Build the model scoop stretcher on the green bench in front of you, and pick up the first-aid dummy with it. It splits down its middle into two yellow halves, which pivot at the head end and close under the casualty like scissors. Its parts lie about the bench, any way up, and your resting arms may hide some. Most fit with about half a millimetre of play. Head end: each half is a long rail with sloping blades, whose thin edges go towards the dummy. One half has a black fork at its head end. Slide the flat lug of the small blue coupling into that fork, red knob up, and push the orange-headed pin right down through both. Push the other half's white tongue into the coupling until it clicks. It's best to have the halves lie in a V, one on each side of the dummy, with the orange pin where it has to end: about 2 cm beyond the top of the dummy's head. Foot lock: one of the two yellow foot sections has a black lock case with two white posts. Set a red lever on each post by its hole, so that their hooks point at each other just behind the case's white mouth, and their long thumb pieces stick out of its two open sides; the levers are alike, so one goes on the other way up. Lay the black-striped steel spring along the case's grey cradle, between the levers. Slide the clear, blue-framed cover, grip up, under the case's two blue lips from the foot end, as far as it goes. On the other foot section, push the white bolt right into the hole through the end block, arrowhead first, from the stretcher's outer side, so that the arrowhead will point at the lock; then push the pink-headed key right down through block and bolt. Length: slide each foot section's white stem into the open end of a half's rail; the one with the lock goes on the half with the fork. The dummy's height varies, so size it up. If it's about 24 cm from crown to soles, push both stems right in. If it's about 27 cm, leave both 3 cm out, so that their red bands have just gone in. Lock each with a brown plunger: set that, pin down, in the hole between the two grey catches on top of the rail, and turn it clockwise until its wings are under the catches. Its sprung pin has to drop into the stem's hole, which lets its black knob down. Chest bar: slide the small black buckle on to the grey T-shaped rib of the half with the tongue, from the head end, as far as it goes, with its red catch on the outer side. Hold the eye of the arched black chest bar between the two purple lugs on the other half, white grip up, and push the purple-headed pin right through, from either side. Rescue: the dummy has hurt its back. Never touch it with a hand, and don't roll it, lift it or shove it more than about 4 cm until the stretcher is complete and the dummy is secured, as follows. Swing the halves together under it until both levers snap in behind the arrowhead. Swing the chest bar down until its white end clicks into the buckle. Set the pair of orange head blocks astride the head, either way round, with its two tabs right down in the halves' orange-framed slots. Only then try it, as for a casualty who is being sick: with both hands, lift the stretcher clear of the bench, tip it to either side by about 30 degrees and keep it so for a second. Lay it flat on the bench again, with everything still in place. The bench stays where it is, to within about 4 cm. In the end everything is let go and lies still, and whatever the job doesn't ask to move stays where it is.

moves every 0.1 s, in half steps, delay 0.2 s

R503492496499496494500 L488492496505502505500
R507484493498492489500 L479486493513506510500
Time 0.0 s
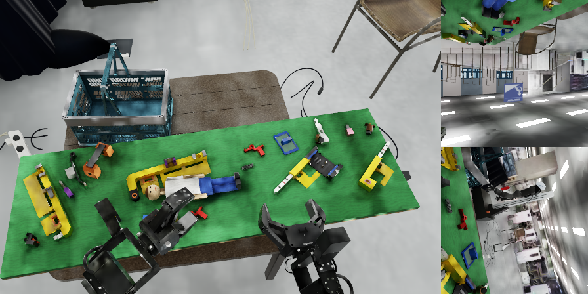C556 R539678339477501597595523522107e584657209 L494659328571500571500400500107e448658209

R513478494495486479500e589486514 L460482498527512523500e421478514
R517476497493482470500e613480528 L449482502535516532500e405470525
R516468501494474463500 L437486504540518543500
R517464505492472462500 L434482506544522543500
R526460512492472458500 L425480510546524544500
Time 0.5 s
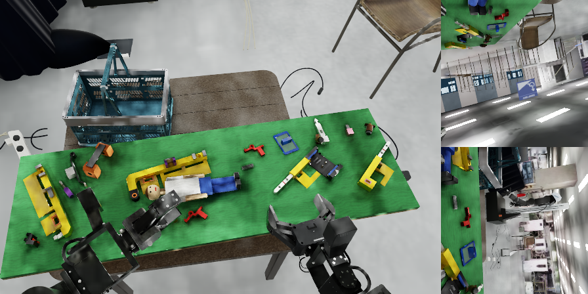C556 R541675338467511594594507532107e599653212 L486656327577499563516404479107e435654212

R530456517493472456500 L423482512543524545500
R531456519493472456500 L421482512541524547500
R531454519492472458500 L421482512541526547500
R531454521492470458500 L419482515539528549500
R533452523493470456500 L417484515537528548500
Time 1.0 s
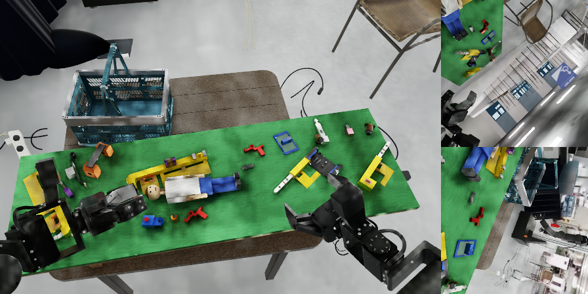C556 R547668340453536581580479556107e620644226 L468652328588509546539431439107e415641221

R534452526493472456500 L414480517535528550500
R533454523493472456500 L417482515530526553500
R531458523493470456500 L416480517526526555500
R533458523493470456500 L414480517523526556500
R536462526493472454500 L414480517519526558500
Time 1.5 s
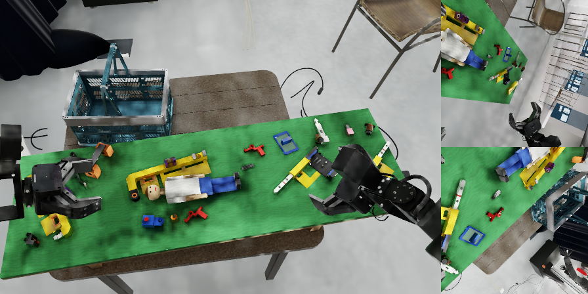C556 R555659344453562563549460577107e634627248 L448649331588538529541473413107e403626229

R535462524491472456500 L414478517517524559500
R531466523491472456500 L418478517510520562500
R532466525493474456500 L418480517506518564500
R527472521492474458500 L424480516502514563500
R525476520492474458500 L427482515498510564500
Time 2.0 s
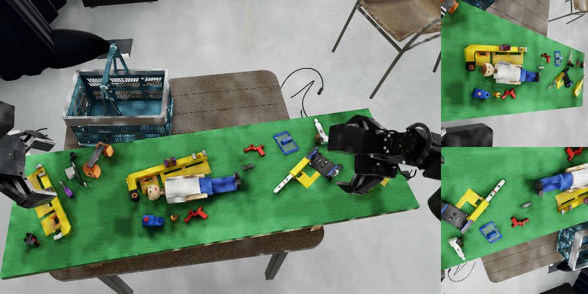C556 R564651348468583545510456589107e636608266 L426646334561577519526503403107e399612237

R520484517492476462500 L441486513494504560500
R514488514491478468500 L454488511491500555500
R510496512494484477500 L472498508492500539500e502468523
R506502511497490483500 L487504508494498525500e501472516
R503504507497494491500 L489502504498498514500
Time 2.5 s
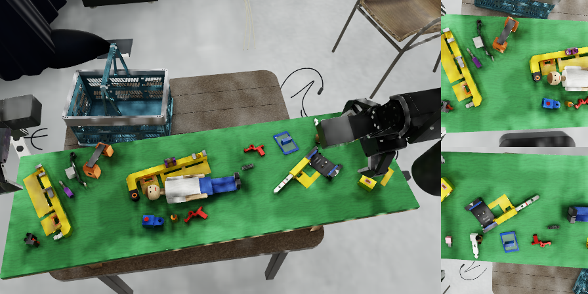C556 R569647352489594533477465591107e633601275 L410645336515598512517509402107e399604244

L498498502
hold
hold
hold
hold
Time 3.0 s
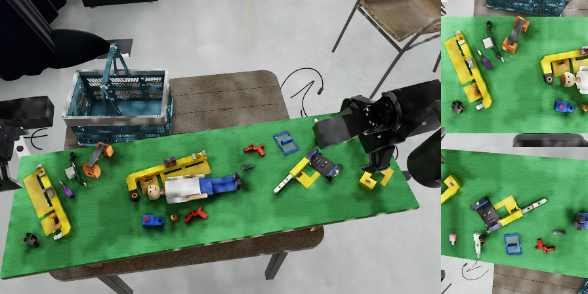C556 R570647353493595531471468590107e631601277 L409645337507599510517509402107e399601246

R493504503494492497487
R489504508491484494487
R478536525485476494472
R470568538481470491479
R462600545478466488473
R462612551478464488483
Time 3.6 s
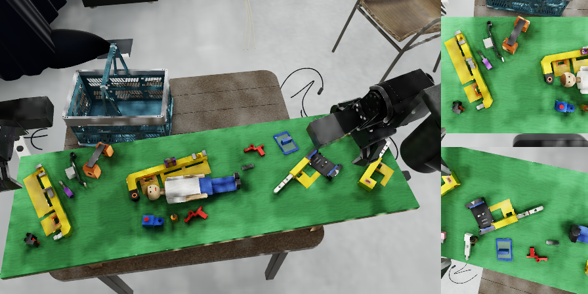C556 R566652356493597522457477587084e626602281 L409645337507599510517509402107e399601246

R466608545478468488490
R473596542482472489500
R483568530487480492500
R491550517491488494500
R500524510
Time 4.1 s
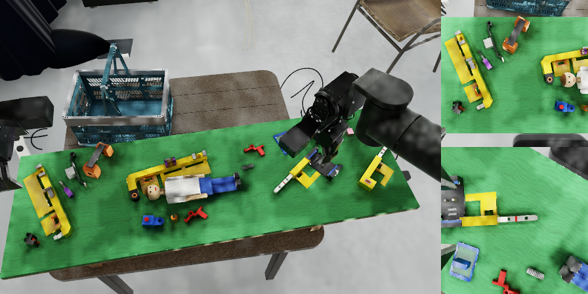C556 R557678366498600502432497573063e606609294 L409645337507599510517509402107e399601246

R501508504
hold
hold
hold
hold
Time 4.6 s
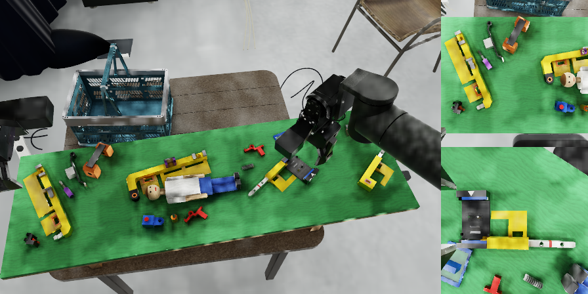C556 R556682367500600499429501570063e599610296 L409645337507599510517509402107e399601246

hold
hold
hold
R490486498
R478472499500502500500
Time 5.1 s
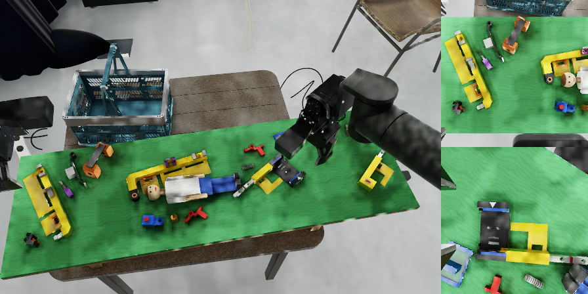C556 R556682368500600499429501570063e599610296 L409645337507599510517509402107e399601246

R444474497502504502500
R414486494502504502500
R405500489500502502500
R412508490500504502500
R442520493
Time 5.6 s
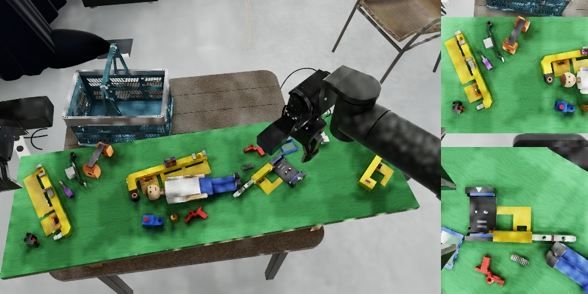C556 R545678367500600500431500573063e594610297 L409645337507599510517509402107e399601246

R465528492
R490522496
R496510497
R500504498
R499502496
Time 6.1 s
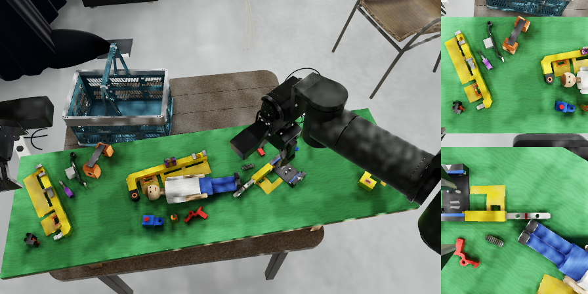C556 R534682366499600500433499574063e586612299 L409645337507599510517509402107e399601246

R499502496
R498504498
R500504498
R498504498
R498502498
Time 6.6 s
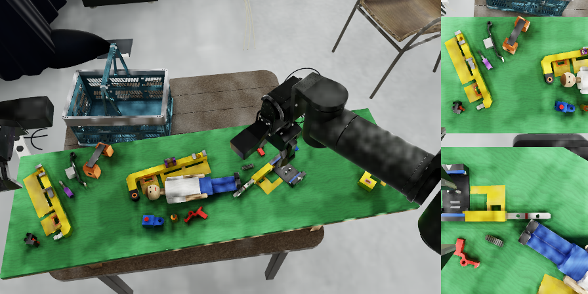C556 R534682366499600500433499574063e586612299 L409645337507599510517509402107e399601246

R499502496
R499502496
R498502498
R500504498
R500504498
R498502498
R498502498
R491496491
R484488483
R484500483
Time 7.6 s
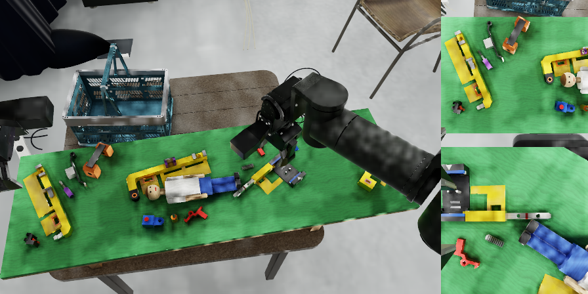C556 R534682366499600500433499574063e586612299 L409645337507599510517509402107e399601246

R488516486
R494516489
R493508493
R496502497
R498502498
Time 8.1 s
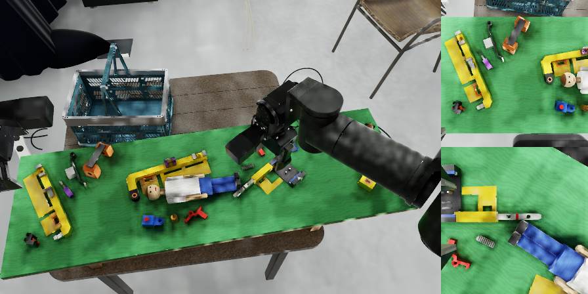C556 R532682364499600500433499574063e587613298 L409645337507599510517509402107e399601246

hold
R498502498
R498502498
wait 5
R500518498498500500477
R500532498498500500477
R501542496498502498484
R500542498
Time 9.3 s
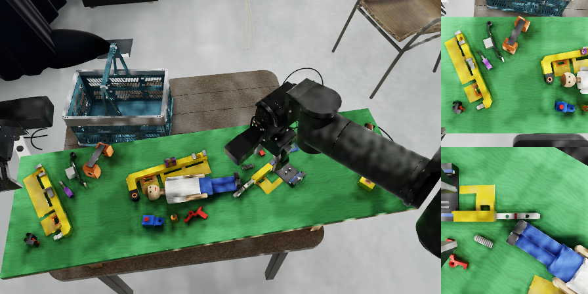C556 R531684364499600500433499574051e586614298 L409645337507599510517509402107e399601246

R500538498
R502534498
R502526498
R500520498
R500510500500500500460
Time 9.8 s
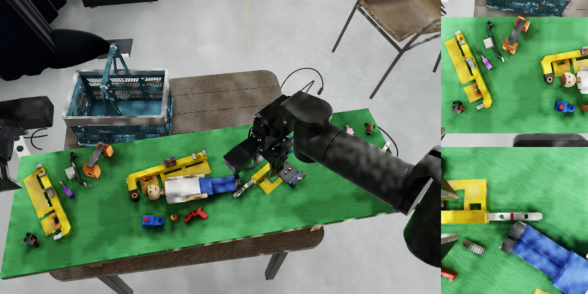C556 R531693363500600499433500574041e582616297 L409645337507599510517509402107e399601246

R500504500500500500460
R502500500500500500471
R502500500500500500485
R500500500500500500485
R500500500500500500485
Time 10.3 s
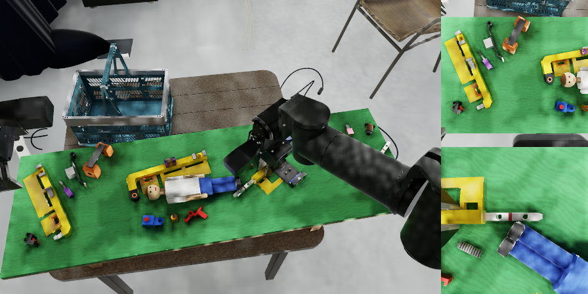C556 R531695363500600499433500574016e582617297 L409645337507599510517509402107e399601246

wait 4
R504476501500502500490
R506454501500504500490
R523436506502522502490
R537432508502538502490
R566450506500552502490
R583470503500560502490
R597494503500564500490
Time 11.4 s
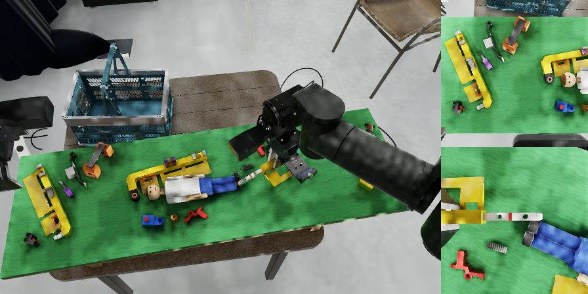C556 R538684364500600500450500586016e589615296 L409645337507599510517509402107e399601246

R595506503500564500490
R575526502500554500490
R554540503500546500490
R529546498498528500490
R511546498498512502490
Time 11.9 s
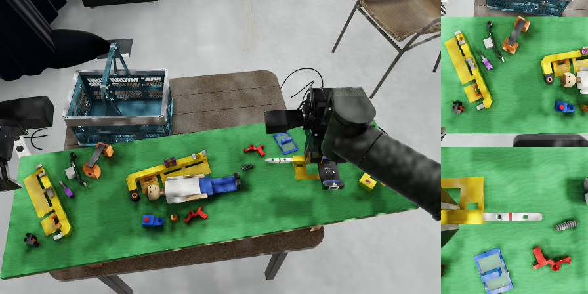C556 R560685365500600500500500600016e598617293 L409645337507599510517509402107e399601246

R500526498
R500508498
hold
hold
hold
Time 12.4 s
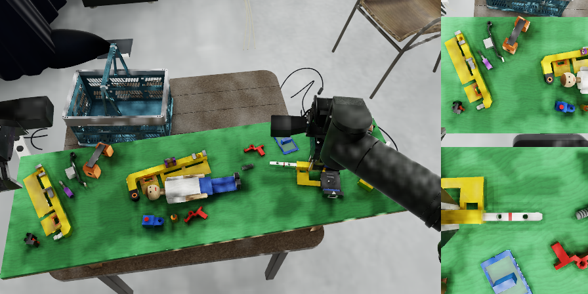C556 R563692365500600499509501600016e596621292 L409645337507599510517509402107e399601246

R498506502
R498512502
R498514500
R498514498502500498490
R498512498
R498508498
hold
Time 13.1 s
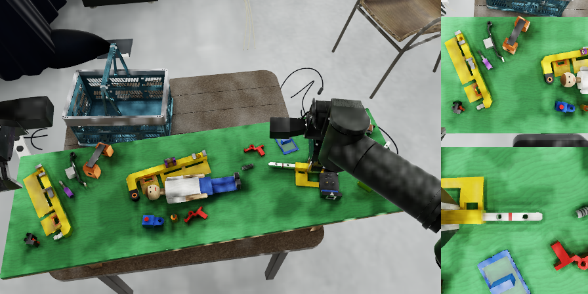C556 R562694365500600500510500600016e595621292 L409645337507599510517509402107e399601246

hold
hold
R502502500500500500525
R502500500500500500525
R500500500500500500521
R500500500500500500506
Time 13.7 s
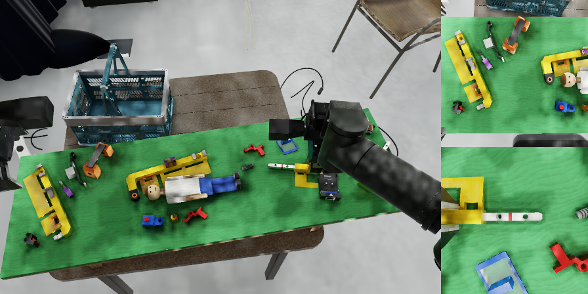C556 R562695365500600500509500600026e595622292 L409645337507599510517509402107e399601246

hold
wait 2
R500490500
R500478500
R502462502
R502452502
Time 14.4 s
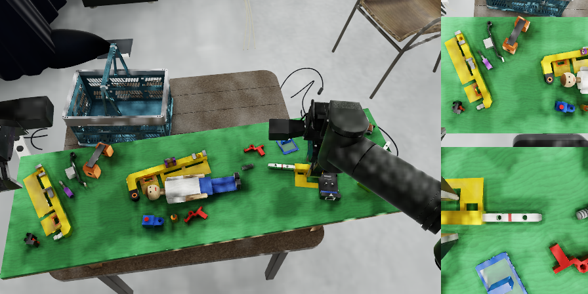C556 R562694365500600500509500600039e595621292 L409645337507599510517509402107e399601246

R502448502
R502448502
R502468502
R502488502
hold
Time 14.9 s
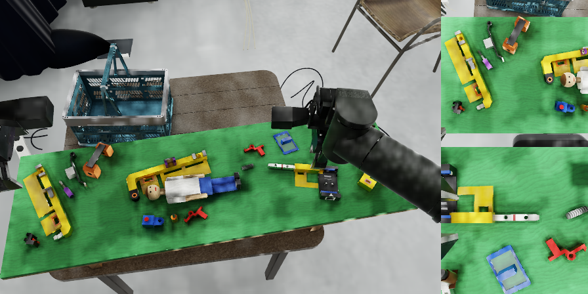C556 R562683365500600500509500600039e599618292 L409645337507599510517509402107e399601246

hold
R498490502505500507500
R493482503512500514500
R487484504526502526508
R479492503537504536508
R476498500542506541510
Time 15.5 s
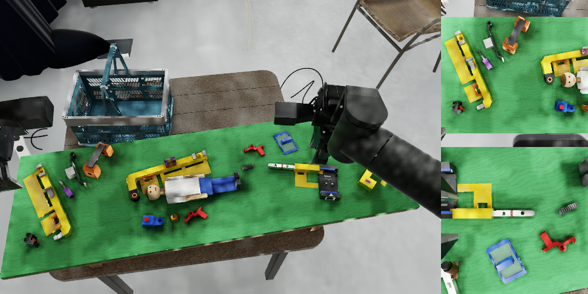C556 R560680366493599508509493599040e603619290 L409645337507599510517509402107e399601246

R472502500544506543507
R468506499541510545509
R468510499539514547506
R458512499532520552509
R454516499524524554506
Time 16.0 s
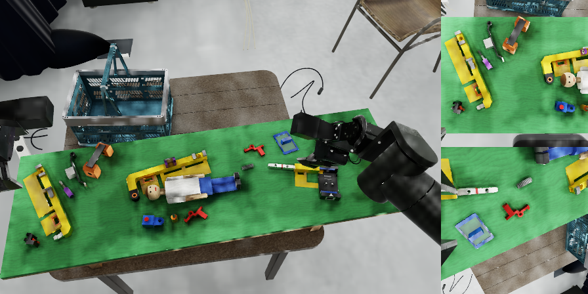C556 R552677370460579547525460588054e613633272 L409645337507599510517509402107e399601246

R451518502506532552500
R452522507490540549500
R452514511477544541500
R456514509466546533500
R461504514466544523500
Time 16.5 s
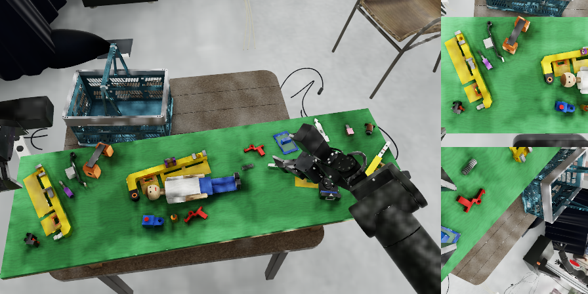C556 R541681371449553568564471571061e602648258 L409645337507599510517509402107e399601246

R463500516469542517500
R473502518478530511500
R477504517487520508500e463490527
R492502513495510503500e493492517
R499500506
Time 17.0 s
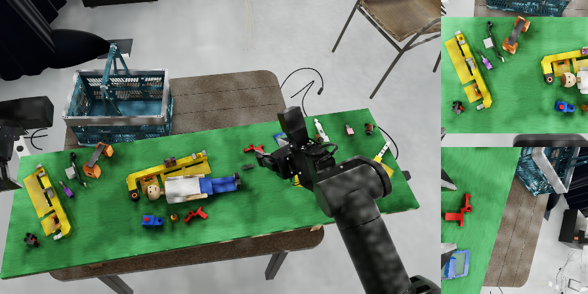C556 R533684374463563568588499548061e581652262 L409645337507599510517509402107e399601246

hold
hold
hold
R497520504500500500473
R495538507500502500473
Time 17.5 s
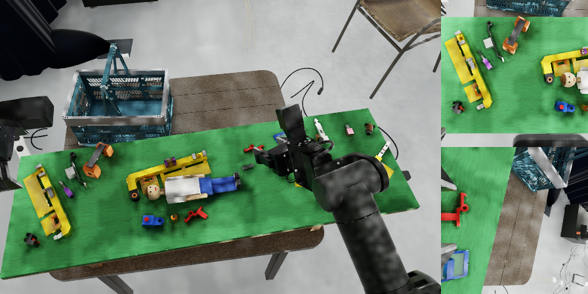C556 R532684375465564569589500546061e580651264 L409645337507599510517509402107e399601246

R490546511498502500481
R487542516498502502495e505490519
R489526520e512486526
R497516520
R494506509500500498465
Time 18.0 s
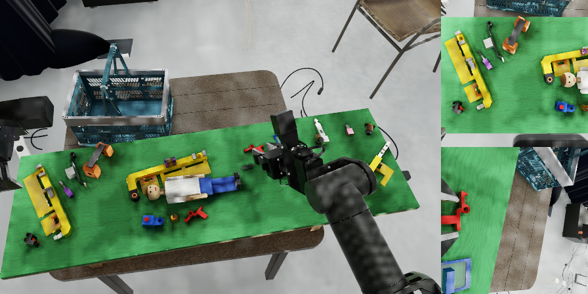C556 R530693378465564569590501544035e579651265 L409645337507599510517509402107e399601246

R495500503500500500465
R496498501500500500477
R498498500500500500490
R498498500500500500490
R498498500500500500490
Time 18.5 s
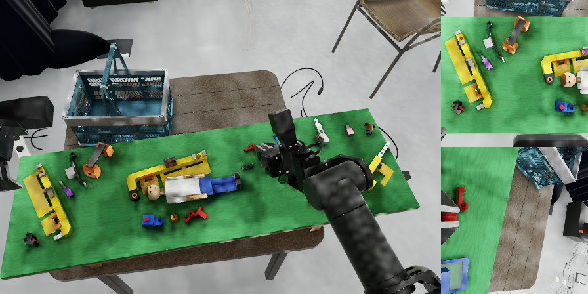C556 R530694380466564569590500544011e581649267 L409645337507599510517509402107e399601246

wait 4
R504484499500494500490
R511468496500488500490
R538464488502472500490
R556468477502460500490
R596480467501452496490e638454500
R609486455500444498490e641442494
R627496453501442496490
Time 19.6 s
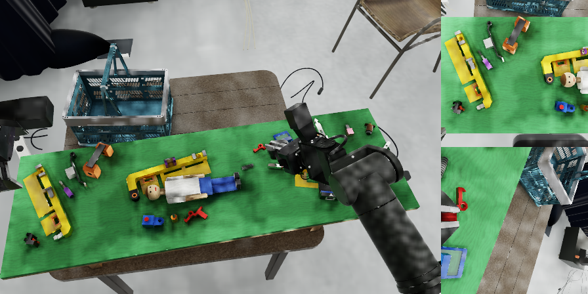C556 R537687376449563559576502565011e595645268 L409645337507599510517509402107e399601246

R624502449499444496490
R626508449499444496490
R623510453501444496490
R601516463501452496490
R579518474500458498490
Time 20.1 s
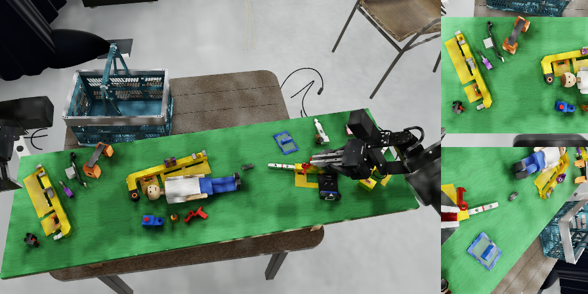C556 R564685362426563524531501595011e619632267 L409645337507599510517509402107e399601246

R547522487498472500490
R525526498500486500490
R508516501
R504506501
hold
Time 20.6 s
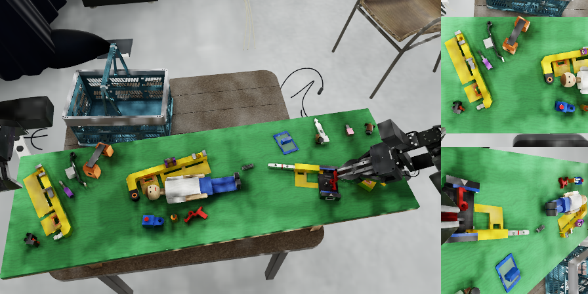C556 R578690357423564503504500600011e617629274 L409645337507599510517509402107e399601246

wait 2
R504502499
R504506499
R504512501
R500514500
R500514500
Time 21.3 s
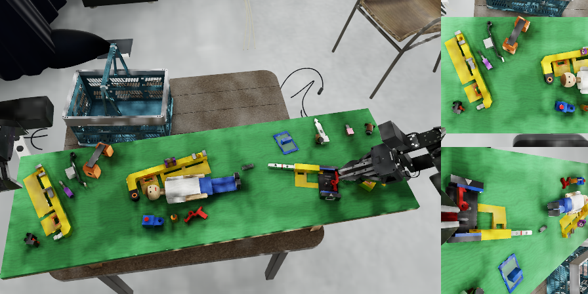C556 R578691357423564503504500600011e616629274 L409645337507599510517509402107e399601246

R500510500
R500506498498508500490
R500504498498516500490
R503504494500510500490
R503504494
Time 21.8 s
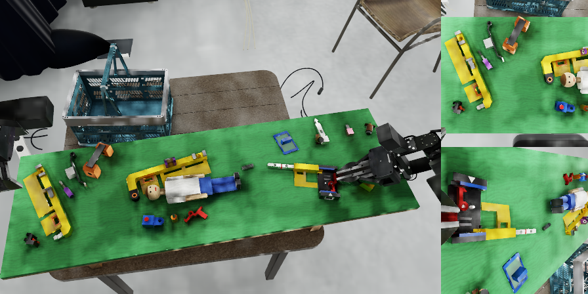C556 R578693357423564506508501600011e615630274 L409645337507599510517509402107e399601246

hold
hold
hold
R502494500
R500488500
R500486500
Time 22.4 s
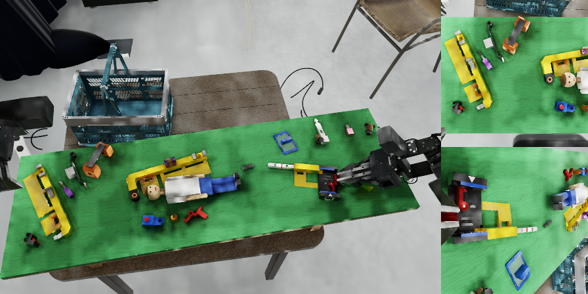C556 R578694357424564508510501599011e617630272 L409645337507599510517509402107e399601246

R500490500
R500494500
hold
hold
hold
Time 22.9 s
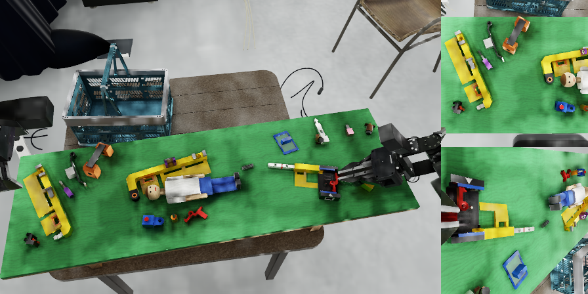C556 R578692357424564507510501599011e619629271 L409645337507599510517509402107e399601246

R500496502500496490490
R498494502497494479490
R495492503500492478490
R496492501500492478490
R498494502500494486490
R498494502
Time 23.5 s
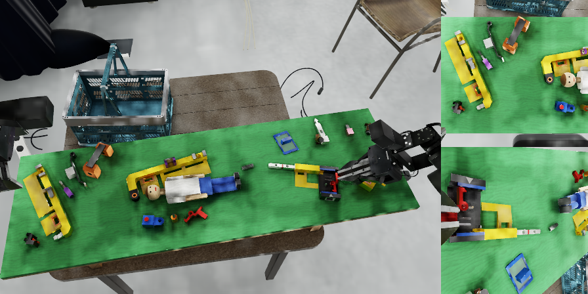C556 R578691357432573504507501600011e620627272 L409645337507599510517509402107e399601246

hold
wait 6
R500500500498502488490
R500502498498502473490
R496498499499500467490
R496498497499500467490
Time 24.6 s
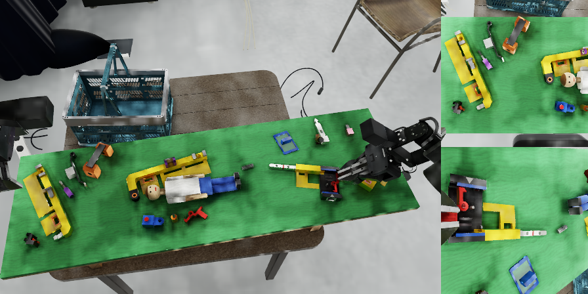C556 R579691357440580502506501600011e621626272 L409645337507599510517509402107e399601246

R496496499499500482490
hold
hold
hold
hold
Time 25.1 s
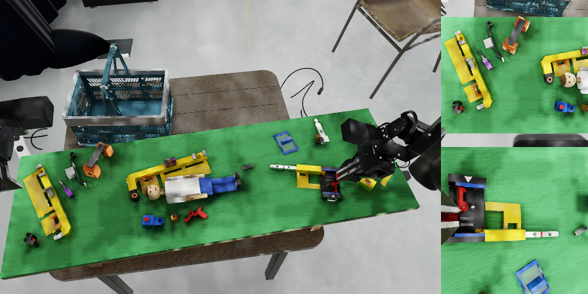C556 R578691356455589502506501600011e622624273 L409645337507599510517509402107e399601246

R504504499500500512490
R508506499502498525490
R510512500501500518490
R506516499499502506490
R496516499
R499518496500508500490
R499516494500516500490
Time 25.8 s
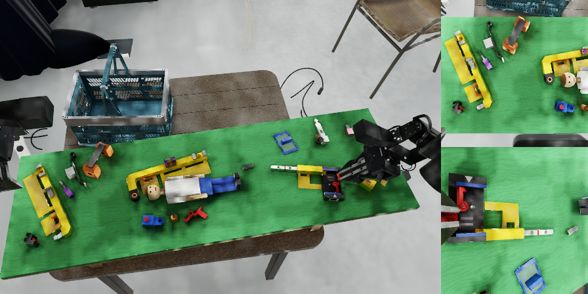C556 R580692357445584502505501600011e622625272 L409645337507599510517509402107e399601246

R500514490498512500490
R499512492
R499510492
R499510492
R499510492
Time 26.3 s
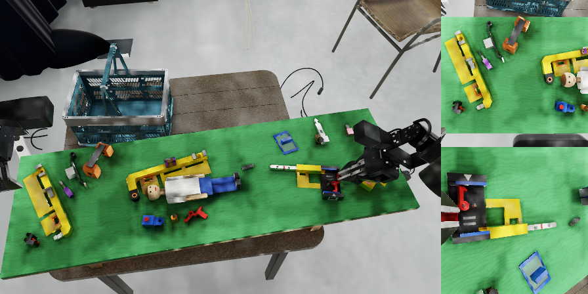C556 R580693357446584507513500599010e623625271 L409645337507599510517509402107e399601246

R499510494
R499510494
R499510492
R499510492
R499510494
R499510494
R499510494
R499510494
R499500494
R499490496
R500486498
R499482504
R499486504
R498492502
hold
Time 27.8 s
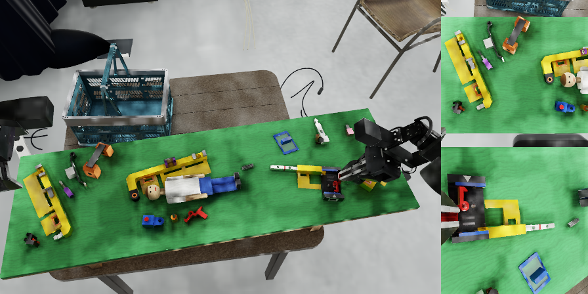C556 R580691356446584506513501599010e623625271 L409645337507599510517509402107e399601246

hold
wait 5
R502502500503494507490
R502502500502490514490
R506506499499488516490
R504504501499488516490
